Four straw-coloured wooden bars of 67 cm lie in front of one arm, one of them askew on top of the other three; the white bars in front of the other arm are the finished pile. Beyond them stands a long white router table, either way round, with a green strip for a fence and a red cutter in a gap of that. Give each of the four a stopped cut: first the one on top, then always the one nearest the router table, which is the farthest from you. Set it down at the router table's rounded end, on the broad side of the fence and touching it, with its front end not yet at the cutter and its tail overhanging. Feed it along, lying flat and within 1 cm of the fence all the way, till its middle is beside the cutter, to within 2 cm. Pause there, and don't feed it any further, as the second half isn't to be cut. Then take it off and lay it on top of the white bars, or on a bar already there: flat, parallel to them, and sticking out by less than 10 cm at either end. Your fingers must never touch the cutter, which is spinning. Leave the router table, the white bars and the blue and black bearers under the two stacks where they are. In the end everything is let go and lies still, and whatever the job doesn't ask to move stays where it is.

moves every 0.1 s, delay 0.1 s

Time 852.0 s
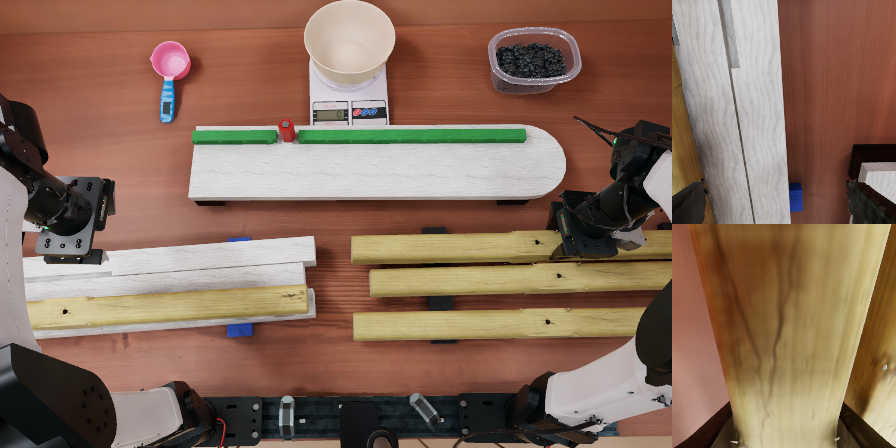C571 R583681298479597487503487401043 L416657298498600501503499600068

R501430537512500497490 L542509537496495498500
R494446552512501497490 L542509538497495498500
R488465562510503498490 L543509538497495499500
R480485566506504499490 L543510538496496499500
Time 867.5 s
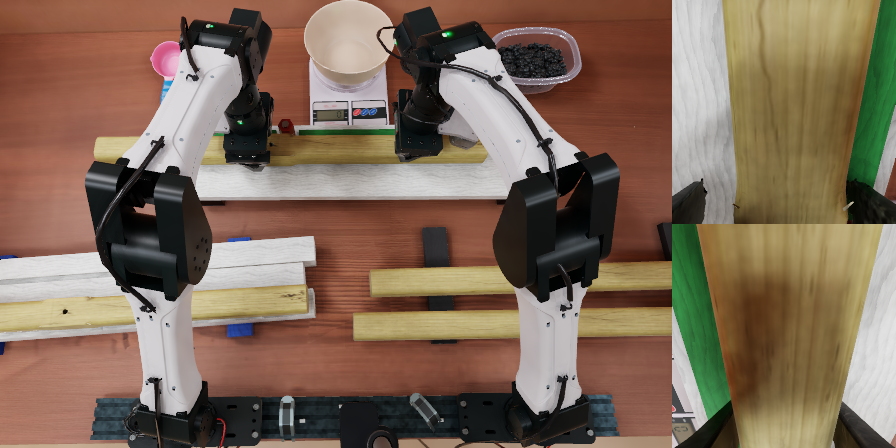C571 R522676339487599500501500400043 L461676338499600496501504600068

R468515505497503509490
R500500500500500500490
hold
R498501501
R496501500
R496501500
R496501500
R496501500
R496501500
R497501500
R498501500
R498501500
R498501500
hold
R498501500
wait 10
R499501500500500500526 L500500500500500500460
R499501500500500500526 L500500500500500500460
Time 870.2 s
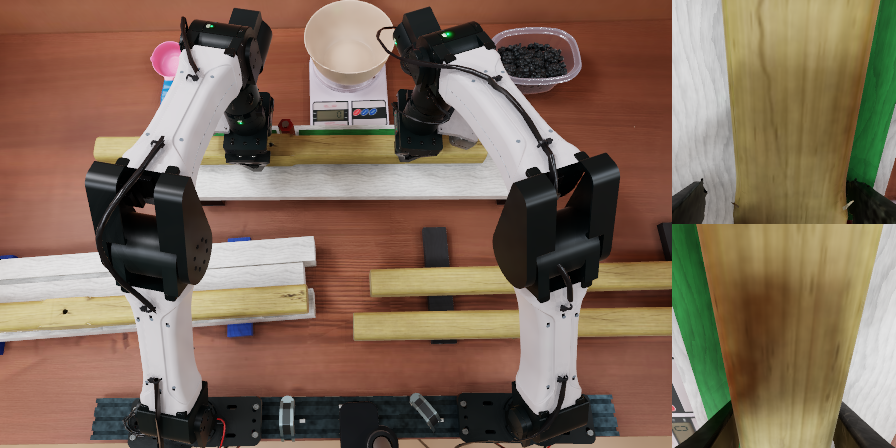C571 R522676340485599502501503400059 L461676339499600497501503600046

R500501498499500500518 L500500499500500500477
R503502495497500499500 L500500499500500500483
R504502495497500498500 L500500499500500500482
R504501497 L500500498499500500482
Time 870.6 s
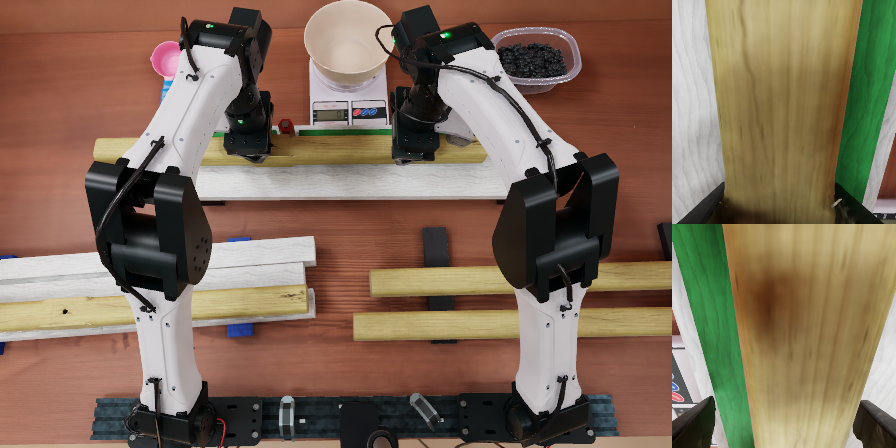C571 R521675340484599502501503400068 L461676339499600498501502600043

R503501499 L500500498
hold
R505487502
R508473502
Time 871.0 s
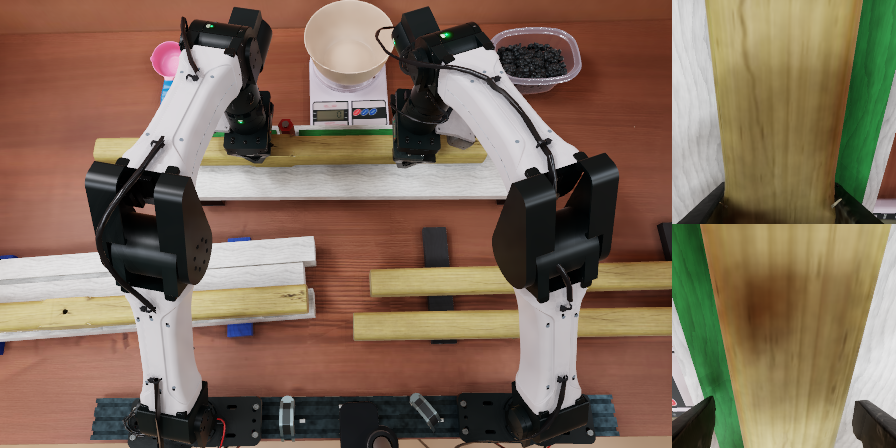C571 R522675338485599499501500400068 L461676339499600498501502600043

R519463497
R531461490
R547471476
R555479464503498502500
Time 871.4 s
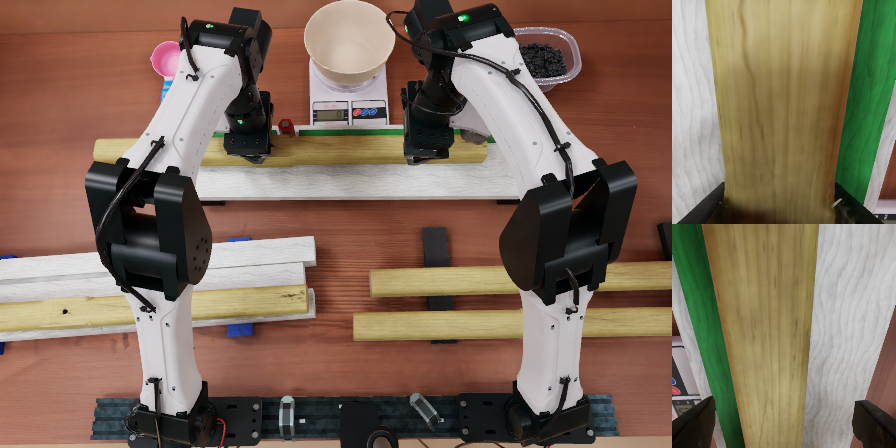C571 R532664332486599498499498400068 L461676339499600497501503600043

R557490457502497502500 L499493493
R556498456500496501500 L498486486
R554502456500496501500 L496470484500500499490
R553503457501495501500 L495455486501501498490
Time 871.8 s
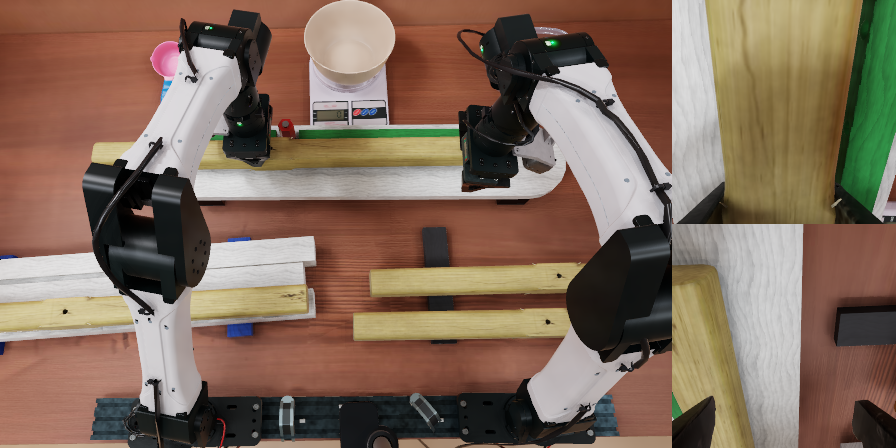C571 R549663319485599497498497400068 L460675335498600493500507600043

R553502456501495502500 L486447490505501496490
R554501456501494502500 L477442495509501495490
R553502456502494501500 L460453487510500495490
R552504455501493501500 L450468479509499495490
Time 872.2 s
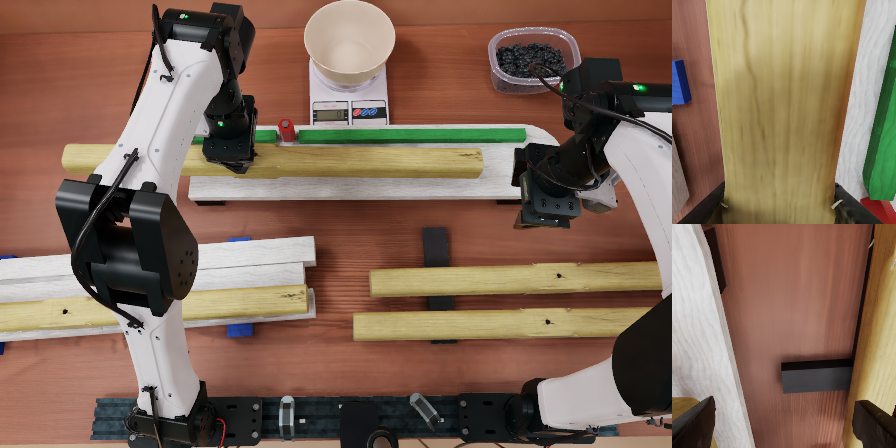C571 R567663304484599497496496400068 L452662329497600493499507600043

R552504454501492501500 L445484469505500496490
R552505454501492501500 L446495465502502496490
R545505458500491501500 L447499467502503497490
R537504463500491500500 L448497467503504497490
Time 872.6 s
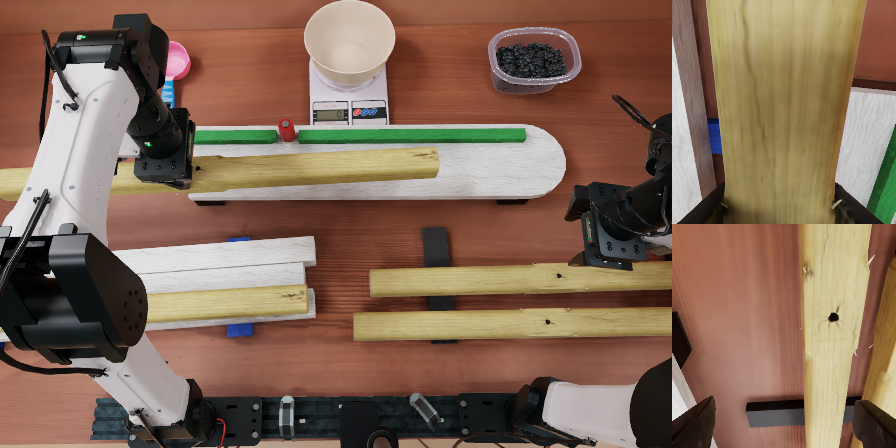C571 R585664291482598498495497400068 L432660317499600494494506600043

R520503477500491500500 L448495466503504497490
R509503486500492500500 L447496467504504497490
R502502492500494500500 L446497467504505498490
R501502493500496500500 L447499467503505498490
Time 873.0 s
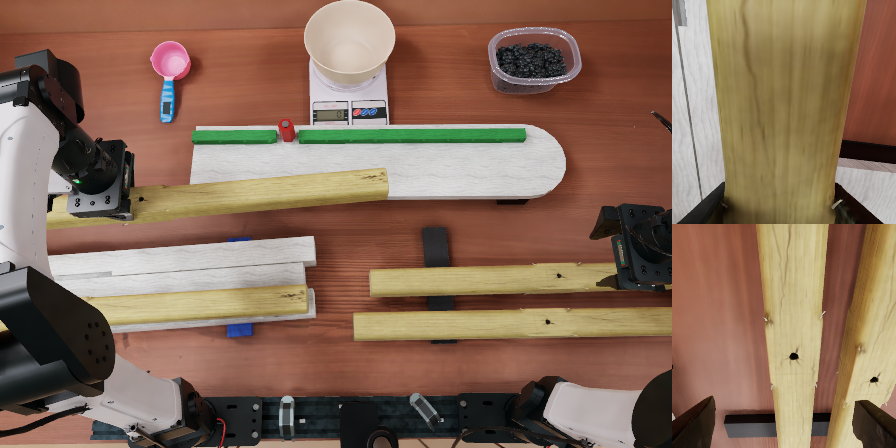C571 R590664287481598498501498400068 L412659304500600494490505599043

R501502493 L447499467503506498490
R501502493 L447500468503506498490
R501501495 L451507471503506499490
R501501497 L456513474503506499490
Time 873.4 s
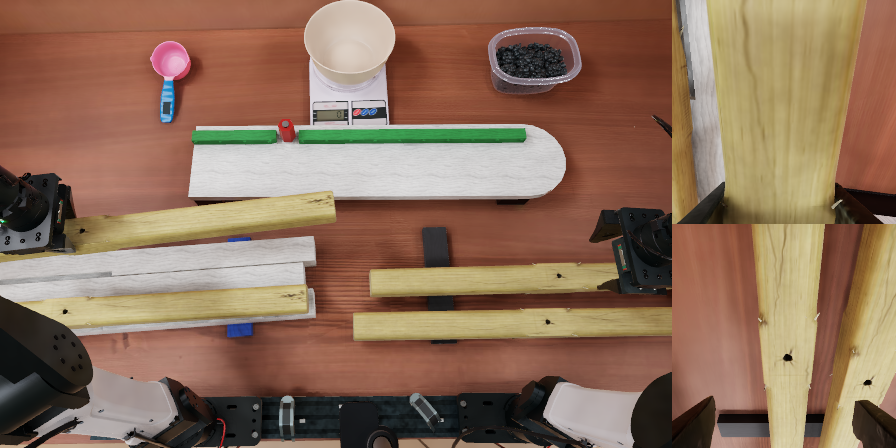C571 R590665285481598498503498400068 L393659292501600495488505599043

L474525484502507499490
L489534492501507498490
L500534498500506497490
L504529500500504496490
